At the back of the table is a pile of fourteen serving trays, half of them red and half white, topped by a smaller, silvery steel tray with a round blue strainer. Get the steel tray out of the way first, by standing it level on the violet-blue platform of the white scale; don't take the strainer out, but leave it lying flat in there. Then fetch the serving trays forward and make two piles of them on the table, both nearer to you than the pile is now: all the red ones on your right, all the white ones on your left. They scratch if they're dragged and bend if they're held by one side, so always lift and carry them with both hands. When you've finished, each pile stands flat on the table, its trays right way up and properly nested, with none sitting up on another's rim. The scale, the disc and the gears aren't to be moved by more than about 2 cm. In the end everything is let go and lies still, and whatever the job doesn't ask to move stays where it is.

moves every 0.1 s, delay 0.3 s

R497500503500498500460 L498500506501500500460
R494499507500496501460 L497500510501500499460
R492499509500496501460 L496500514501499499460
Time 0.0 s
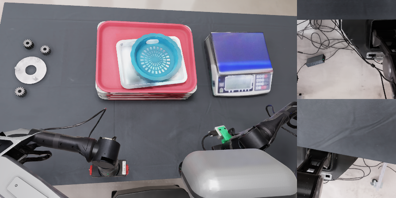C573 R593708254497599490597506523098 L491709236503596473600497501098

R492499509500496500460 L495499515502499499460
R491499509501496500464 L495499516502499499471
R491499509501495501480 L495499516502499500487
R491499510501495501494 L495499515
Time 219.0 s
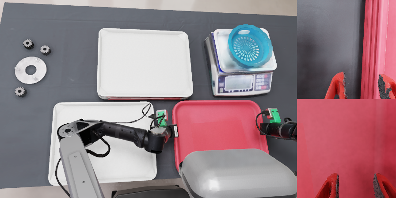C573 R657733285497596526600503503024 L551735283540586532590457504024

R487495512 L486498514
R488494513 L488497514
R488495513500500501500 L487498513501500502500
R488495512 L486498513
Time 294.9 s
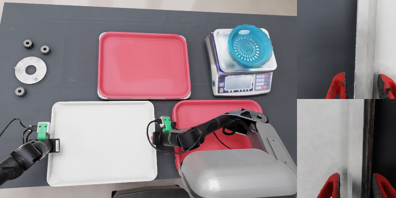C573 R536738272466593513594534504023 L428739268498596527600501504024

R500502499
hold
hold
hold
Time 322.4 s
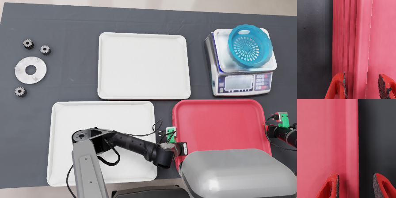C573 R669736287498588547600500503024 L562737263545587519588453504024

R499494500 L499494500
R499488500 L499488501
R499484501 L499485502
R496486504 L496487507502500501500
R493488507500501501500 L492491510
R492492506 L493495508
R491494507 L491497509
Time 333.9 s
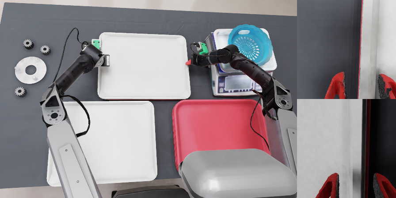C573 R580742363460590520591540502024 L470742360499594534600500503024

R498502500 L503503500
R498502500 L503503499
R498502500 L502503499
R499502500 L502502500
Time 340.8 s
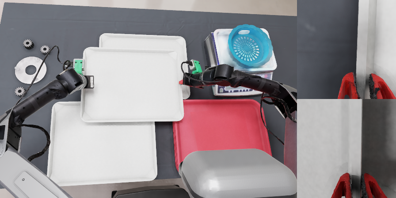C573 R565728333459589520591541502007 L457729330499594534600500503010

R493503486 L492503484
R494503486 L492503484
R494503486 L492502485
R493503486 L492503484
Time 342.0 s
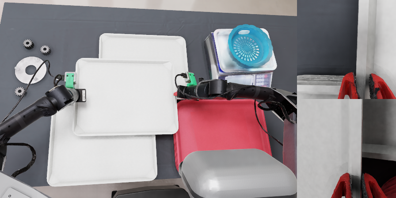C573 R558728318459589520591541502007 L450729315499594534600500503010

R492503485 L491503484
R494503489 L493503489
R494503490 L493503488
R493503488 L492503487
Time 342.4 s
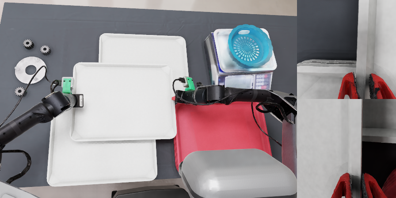C573 R556728313459589520591541502007 L447729309499594534600500503010

R492503485500499500494 L491503484
R491503484 L490503484
R491503485 L490503484
R491503485 L490503484
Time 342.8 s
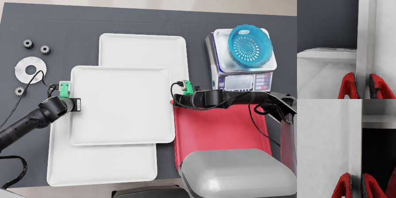C573 R554728309459589520591541502007 L446729306498594534600500503010

R491503484 L490503484
R491503484 L490502483
R493502489 L492502488
R493503489 L492502488
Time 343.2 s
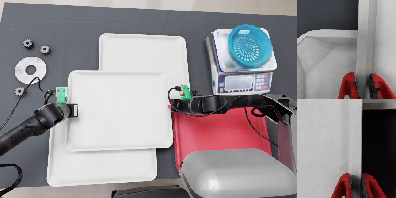C573 R551729304459589520591541502007 L443729300499594534600500504010

R493502487 L492503487
R492503484 L490503484
R492503484 L490503484
R491503484 L490502484
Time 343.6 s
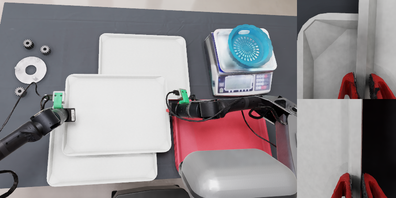C573 R549729300459589520591541503007 L441729296498594534600500504010

R491503484 L489502484
R491503484 L489502484
R491503484 L490503483
R494502489 L492503488
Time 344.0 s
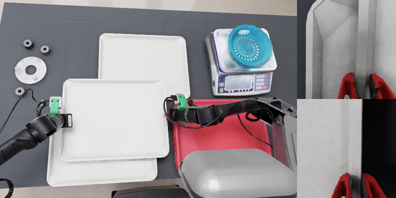C573 R547729295459589520591541503007 L439730291499594534600500504010

R494502488 L492502488
R493502487 L492502487
R491503484 L490502484
R491503483 L489502483
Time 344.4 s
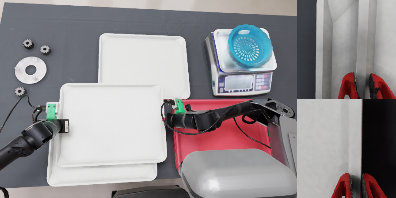C573 R545729290459589520591541503007 L437730286499594534600500504010

R491503483 L489502484
R491503483 L489502484
R491503483 L489502483
R491503483 L490502483
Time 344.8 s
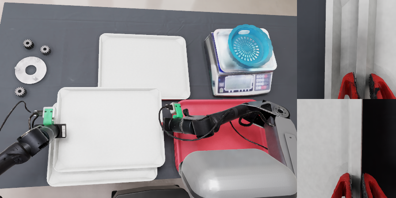C573 R542729285459589520591541503007 L434730281499594534600500504010

R493503487 L492502487
R494503488 L492502488
R494502487 L492502488
R493502486 L492503486
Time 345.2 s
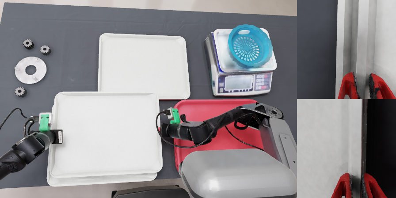C573 R540730280459589520591541503007 L432730276498594534600500504010

R494503487 L492502487
R494503488 L492502489
R494503489 L493502490
R496502492 L494502492
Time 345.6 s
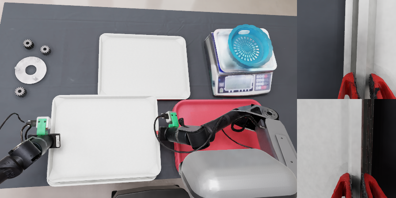C573 R538730276459589520591541503007 L430730272499594534600500504010

R497504494 L495504494
R498506494 L496505495
R498507494 L496506496
R498506496 L497505496
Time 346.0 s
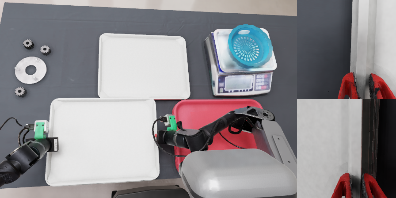C573 R537730274459589520591541503007 L429731269498594534600500504010

R498506497 L499505497
R498506499 L499506498
R499507498 L499506499
R499507498 L499506499
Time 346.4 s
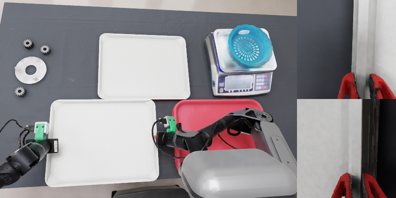C573 R537732272459589520591541503007 L428732268498594534600500504010

R500506499 L499506499
R500506499 L499506499
R500506499 L499505499
R500506499 L499505499
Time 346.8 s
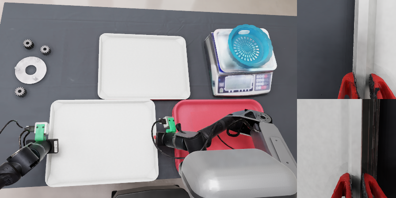C573 R536733272459589520591541503007 L428733268498594534600500504010

R500506499 L499505499
R500506499 L499505499
R499505499 L499505499
R499505499 L499505499
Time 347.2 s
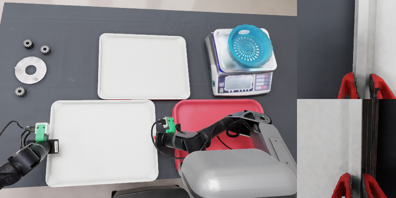C573 R536734272459589520591541503007 L428735268498594534600500504010

R500505499 L499504499
R500506499 L499504499
R500506499 L499505499
R500505499 L499505499
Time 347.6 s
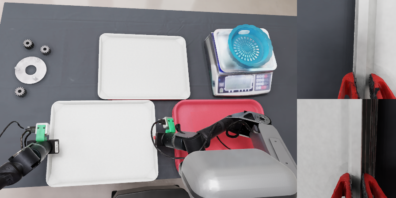C573 R536735272459589520591541503007 L428736268498594534600500504010

R500504499 L500504499
R499504499499500500519 L499503499500500500515
R499503499499500500519 L499503499500500500515
R500502499499500500514 L499502499500500500512
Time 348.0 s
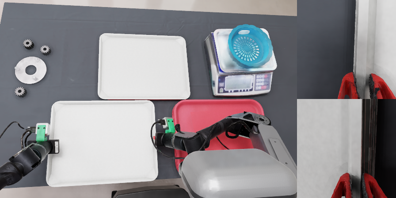C573 R536736272459589520591541503007 L428737268498594534600500504010

L499502499
L500502499
hold
hold
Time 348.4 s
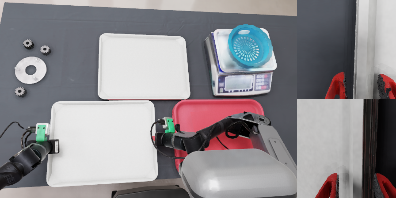C573 R536736272459589520591541503024 L428737268498594534600501504024

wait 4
R500494500 L500494501
R500488501 L500488501
R500485503 L500485502
R503487508 L501488505
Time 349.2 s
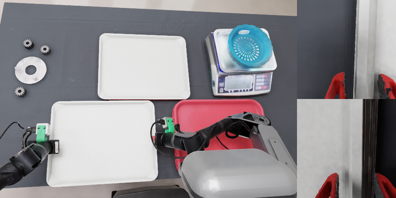C573 R536737272459589519591541503024 L428737268498594534600501504024

R505490511 L504492509
R507493514 L507495512
R508495516 L510498514
R509497517 L510499515
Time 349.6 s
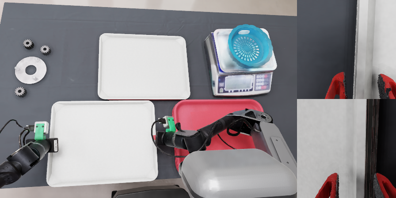C573 R536733273459589518591541503024 L428733270497594534600501505024

R510498518 L510499515
R510498518 L508499515
R510498518 L508499515
R510498518 L508499515
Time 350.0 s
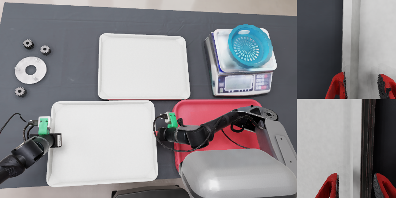C573 R538731277458589518591542503024 L431733274498594534600501504024

R510498518 L509500515
R508498514 L507500511
R508498514 L507499510
R508498515 L506499512
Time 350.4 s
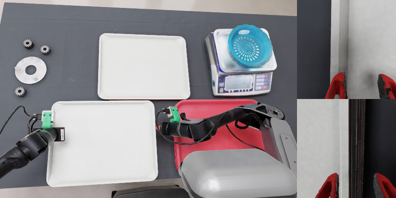C573 R541731283459589518591542503024 L434733281498594534600501504024

R509498518 L508499515
R510498518 L509499515
R510498517 L509499514
R510498517 L508499514
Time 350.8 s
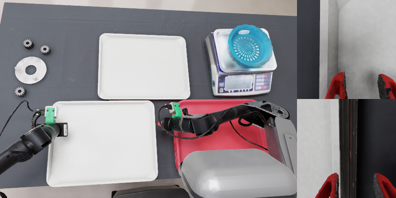C573 R543731288459589518591542503024 L436733285498594534600501504024

R509498517 L508499515
R509498518 L508499515
R507498512 L506499509
R507498512 L506499509
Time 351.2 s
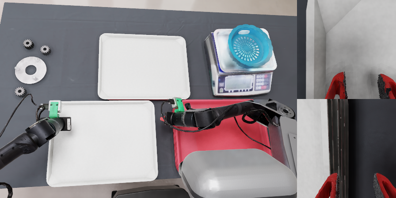C573 R546731293459589518591541503024 L438733290498594534600501504024

R507498513 L506500511
R509498517 L508499514
R510497517 L509499515
R510497517 L508499515
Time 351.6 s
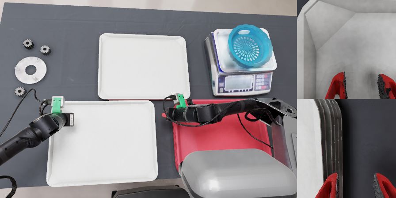C573 R548731297459589518591541503024 L440733294498594534600501504024

R509498517 L508499514
R509498517 L509499514
R509498517 L509499514
R507497512 L506499509
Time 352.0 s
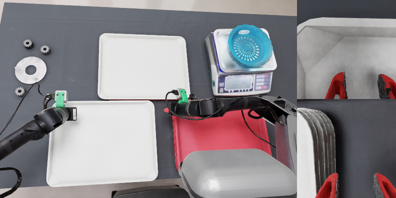C573 R550731303459589518591541503024 L443733300498594534600501504024

R507498512 L506499509
R507498513 L505499511
R509498516 L508499514
R509498517 L509499515
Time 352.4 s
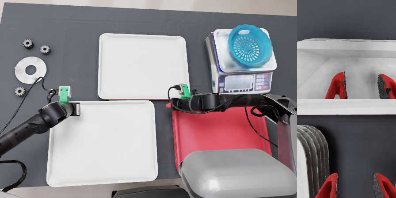C573 R552731307459589518591541503024 L445733304498594534600500504024

R510498517 L509499514
R509498517 L508499514
R509498516 L508499514
R509498516 L509499514
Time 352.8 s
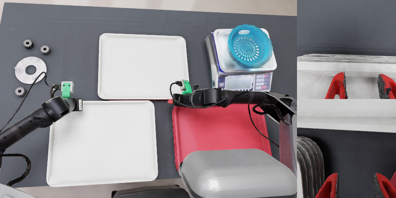C573 R555731312459589518591541503024 L447734310498594534600500504024

R507498512 L507498510
R507499513 L507499511
R507500514 L506500512
R509500516 L508501514
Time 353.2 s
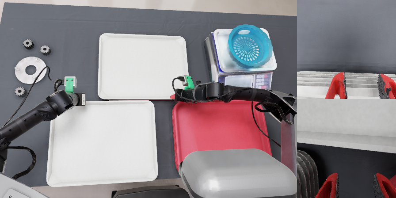C573 R557731317459589518591541503024 L450734314498594534600500504024

R509500516 L509501514
R509501516501502500500 L508501514
R509501516 L509500514
R509501515 L509500514
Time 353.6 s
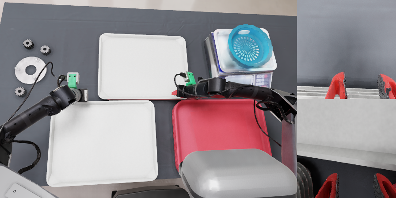C573 R560732322459589518591541503024 L452735320498594534600500504024

R508501515 L509500514500502500500
R506499510 L506499509
R505499510 L506500509
R505500512 L506500511
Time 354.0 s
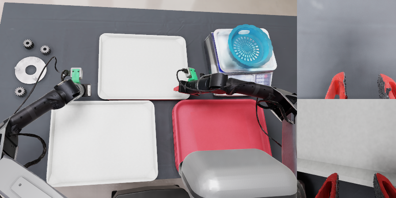C573 R562733327459589519591541503024 L454735324498594534600500504024

R508501516 L508500513
R507501515 L510500514
R507500515 L510500515
R506500515 L510500515
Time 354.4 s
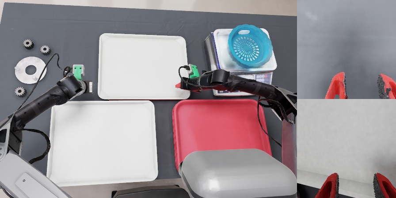C573 R565734331459589519591541502024 L455736328498594534600501504024

R505500515 L510500514
R505500515 L510500514
R502500509 L507500509
R502499510 L507499510
